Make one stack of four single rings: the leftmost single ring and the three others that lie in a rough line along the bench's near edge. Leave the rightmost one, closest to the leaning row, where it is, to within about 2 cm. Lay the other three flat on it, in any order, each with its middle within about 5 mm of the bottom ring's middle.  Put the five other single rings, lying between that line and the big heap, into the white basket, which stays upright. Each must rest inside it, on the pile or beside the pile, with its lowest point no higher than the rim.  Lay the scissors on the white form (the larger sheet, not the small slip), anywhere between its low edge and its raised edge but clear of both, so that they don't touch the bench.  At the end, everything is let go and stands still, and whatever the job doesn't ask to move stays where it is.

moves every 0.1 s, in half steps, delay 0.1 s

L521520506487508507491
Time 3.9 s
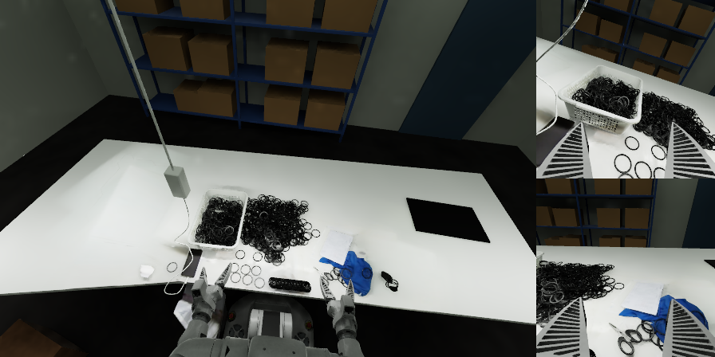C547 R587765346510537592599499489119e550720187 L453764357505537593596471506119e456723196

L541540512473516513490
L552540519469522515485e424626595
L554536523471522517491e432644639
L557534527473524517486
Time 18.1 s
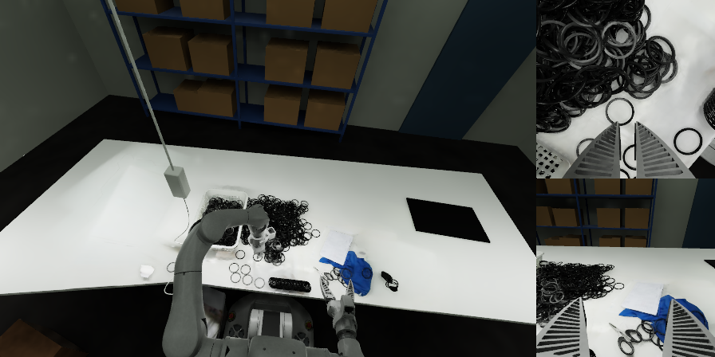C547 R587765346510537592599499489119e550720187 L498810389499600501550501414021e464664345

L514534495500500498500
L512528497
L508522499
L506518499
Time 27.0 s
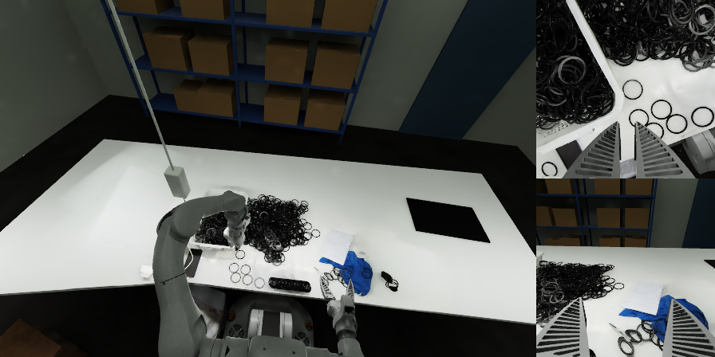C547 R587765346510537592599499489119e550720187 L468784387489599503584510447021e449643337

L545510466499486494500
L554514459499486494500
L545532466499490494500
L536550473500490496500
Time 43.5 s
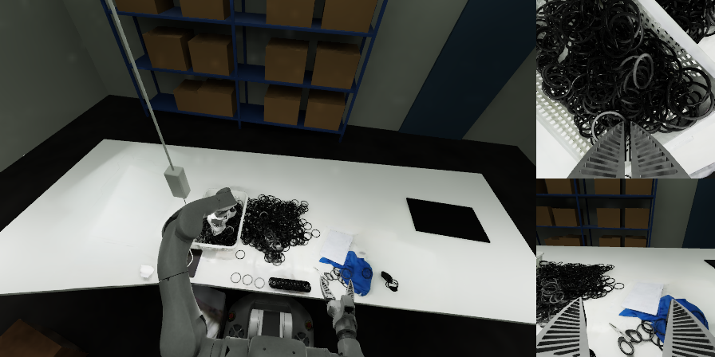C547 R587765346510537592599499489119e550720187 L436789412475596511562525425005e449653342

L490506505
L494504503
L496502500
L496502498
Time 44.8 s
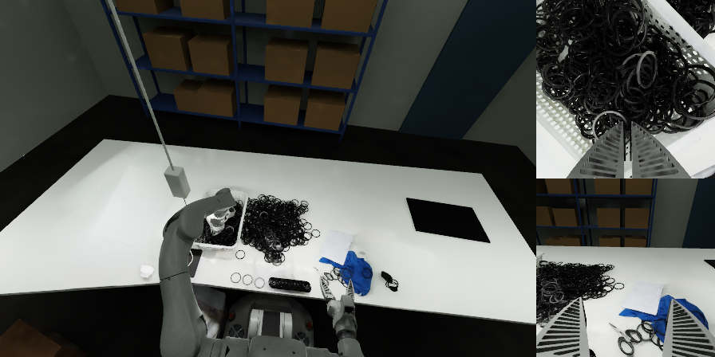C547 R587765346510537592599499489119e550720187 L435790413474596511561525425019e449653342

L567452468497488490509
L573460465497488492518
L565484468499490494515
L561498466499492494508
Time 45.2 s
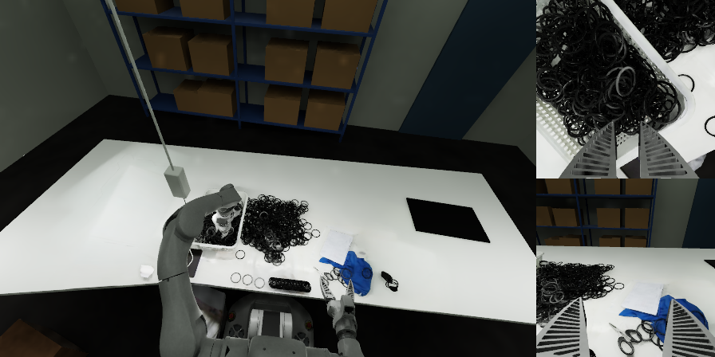C547 R587765346510537592599499489119e550720187 L449784407480598508568520429040e450650341

L534498479498494496500
L534496479498494496515e522490496
L556498471498492496515e528486495
L570494473501494494508
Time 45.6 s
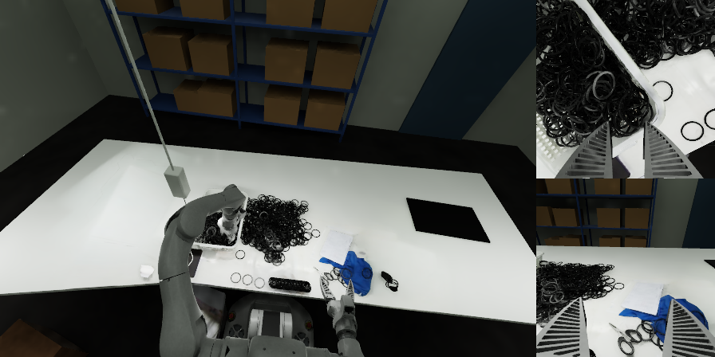C547 R587765346510537592599499489119e550720187 L458784401483598505572516433054e452648340

L541496484
L539496482500496496514
L558496475499492494514e528490495
L572498471499492494508e532488495
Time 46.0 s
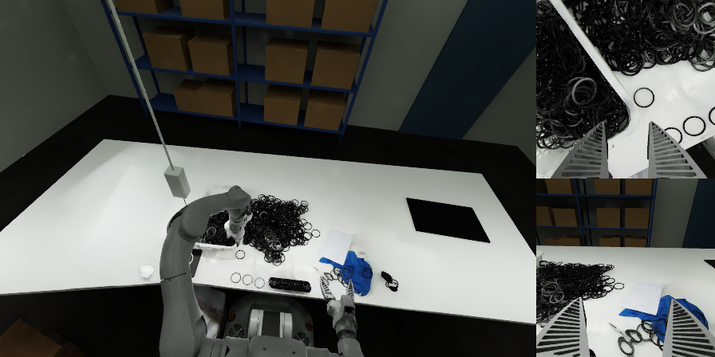C547 R587765346510537592599499489119e550720187 L469784396487599504576512436067e454647340

L541494488
L541498484500496496516
L558502475499492494515
L568502470499492492508
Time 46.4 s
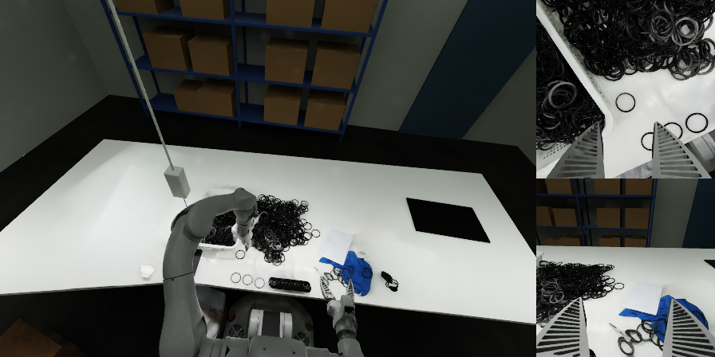C547 R587765346510537592599499489119e550720187 L477784392489599503579510439079e458645339

L541500482
L521526492500494496506
L521554492497492494506
L519564488497492494500
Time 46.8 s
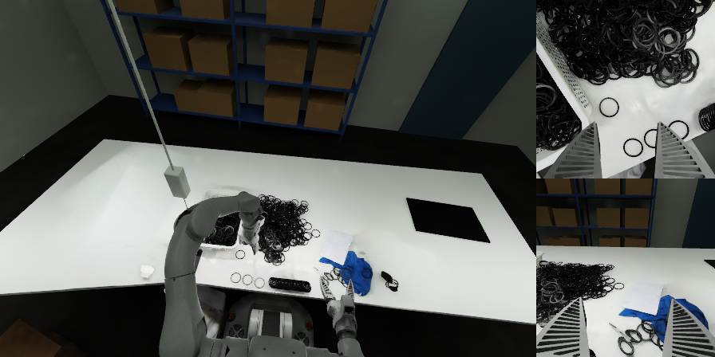C547 R587765346510537592599499489119e550720187 L486789389494600502582506443087e460647340

L509568491497492494500
L498574496497492494500
L492576501497492494500
L496548498498494496500
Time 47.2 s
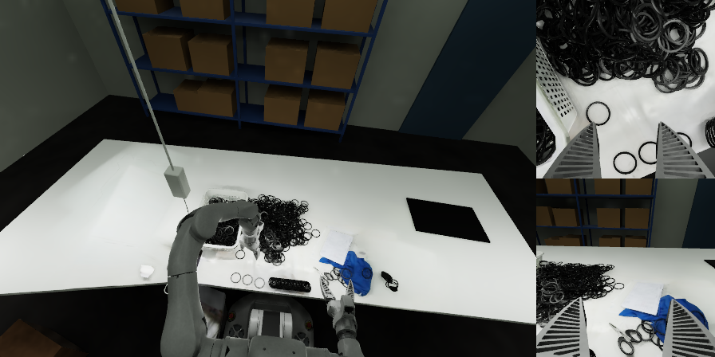C547 R587765346510537592599499489119e550720187 L487801388497600501585503447088e459655343

L498542498e489534511
L500544500e489536511
L494548497498498498500
L496538498
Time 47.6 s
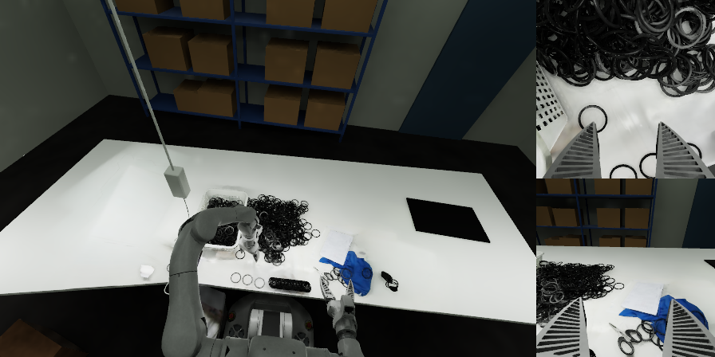C547 R587765346510537592599499489119e550720187 L486811388499600500586501449088e458663345

L500530500
L502524498500498498500
L502518498
L500512498
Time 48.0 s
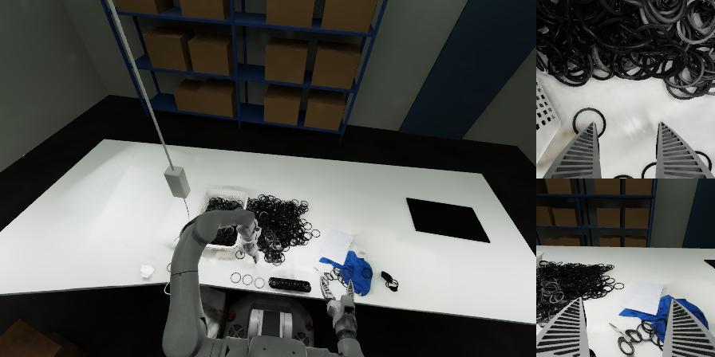C547 R587765346510537592599499489119e550720187 L486816388500600500586500450088e458666346

L500510500
L500512502
L500512500
L500510498
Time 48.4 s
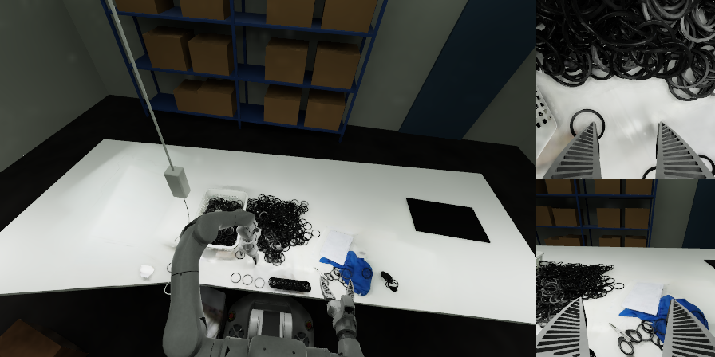C547 R587765346510537592599499489119e550720187 L486818388500600500586500450088e458668346

L500508500
L500508500
L500506500
hold
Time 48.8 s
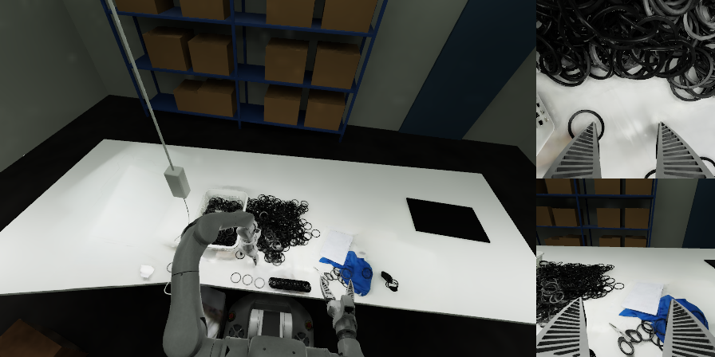C547 R587765346510537592599499489119e550720187 L486819388500600500586500450088e458669347

hold
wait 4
L500502500
L500502500500500500484
L500500500500500500484
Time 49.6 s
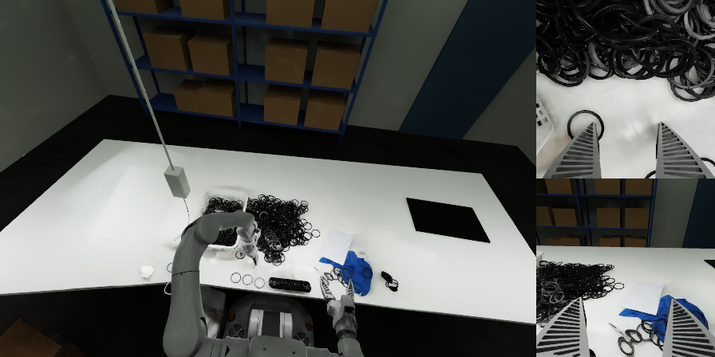C547 R587765346510537592599499489119e550720187 L486820388500600500586500450078e458669347

L502498500500500500477
L502498500500500500485
L502500500500500500476
L502500498500500500485
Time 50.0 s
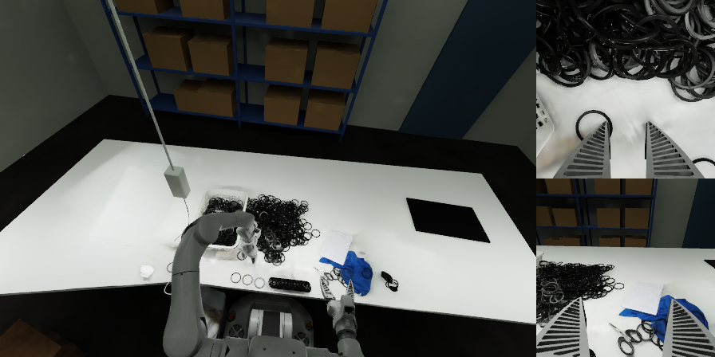C547 R587765346510537592599499489119e550720187 L486820389500600500586500450049e458669347

L502500498500500500477
L502502498500500500486
L500502498500498500493
hold
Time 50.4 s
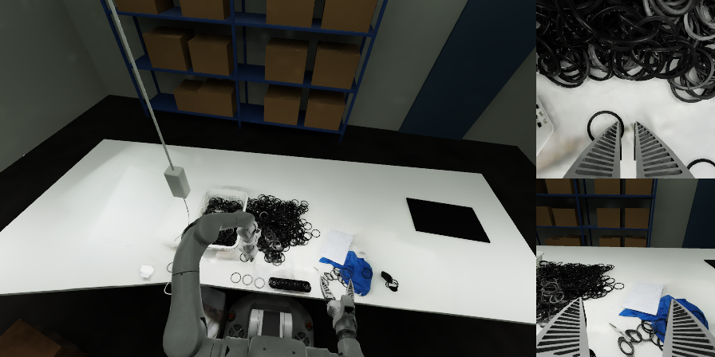C547 R587765346510537592599499489119e550720187 L486820389500600500586500450020e458669347

hold
hold
L500502498500500500491
L500502498500500500491
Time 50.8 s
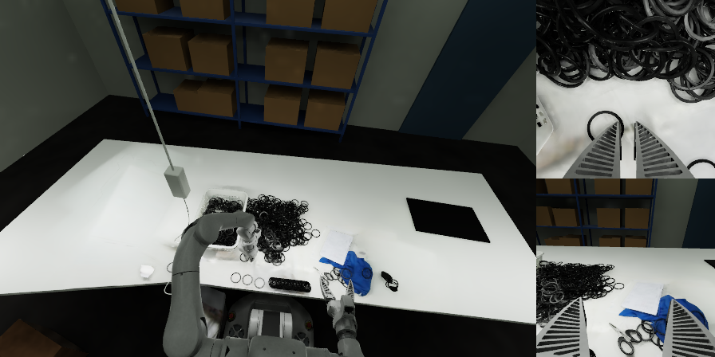C547 R587765346510537592599499489119e550720187 L486820389500600500587500450016e458669347

L500502498500500500484
L500502496498500500491
hold
hold
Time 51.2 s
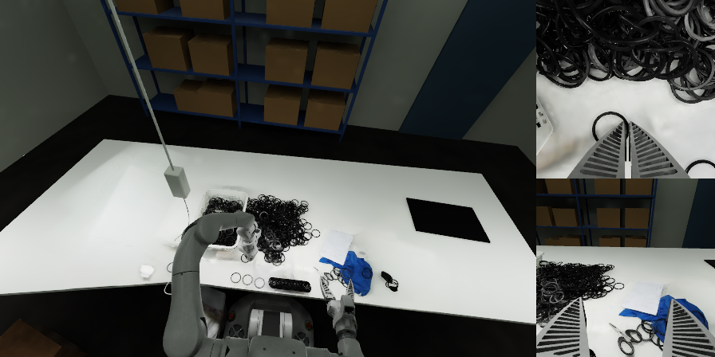C547 R587765346510537592599499489119e550720187 L486820389500600500587500450004e458669347

hold
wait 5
L498466498
L498430498
L504396498502506504497
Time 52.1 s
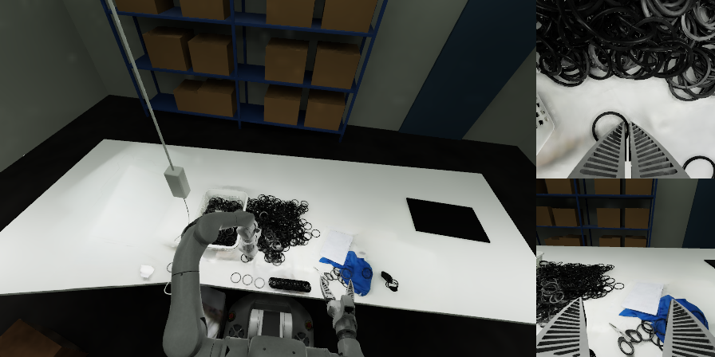C547 R587765346510537592599499489119e550720187 L486816388500600500586500450004e458667346

L510382497505514506497
L512376497507518507497e482420474
L506376499507518507497e481426472
L475414510505516508497
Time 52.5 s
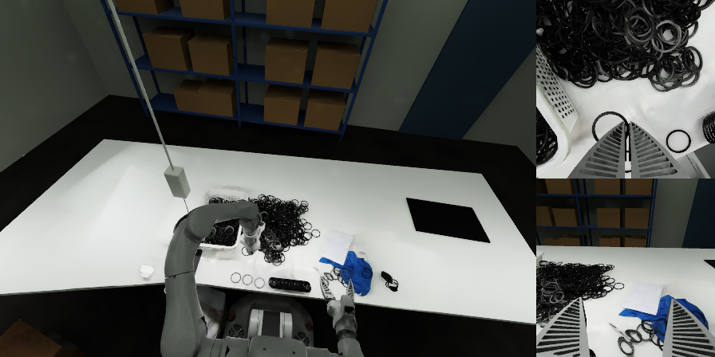C547 R587765346510537592599499489119e550720187 L488792387495600503580506440004e455652342

L448448527505516508497
L442466525503514506497
L442478525502512504497
L438490528502510504497
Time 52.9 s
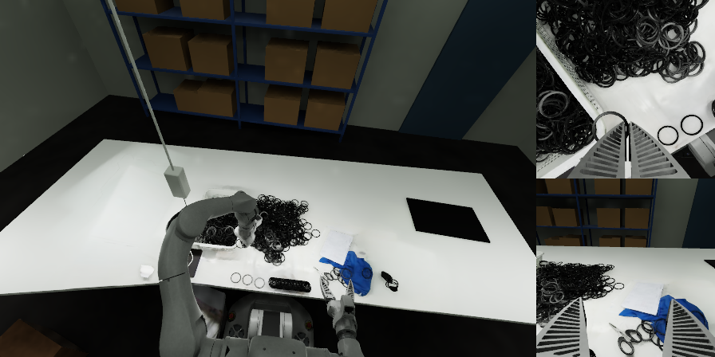C547 R587765346510537592599499489119e550720187 L477784394491599508573512432004e450646339

L434496526500510504497
L457498514500506504497
L457500514500504504497
L444502523502508504497
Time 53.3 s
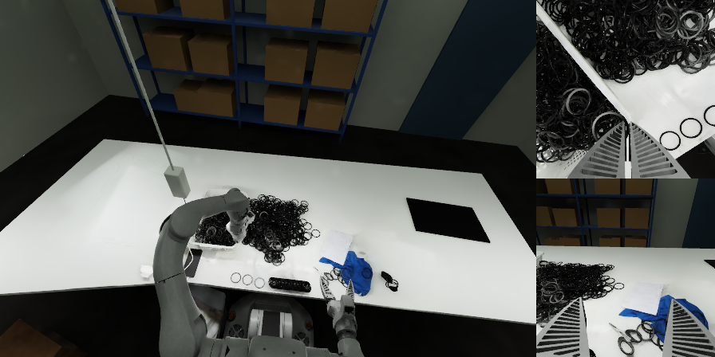C547 R587765346510537592599499489119e550720187 L467784399489599510568515428004e446647339

L436502524500508504497
L457502516500506502497e496494496
L471508515e502498500
L478508520
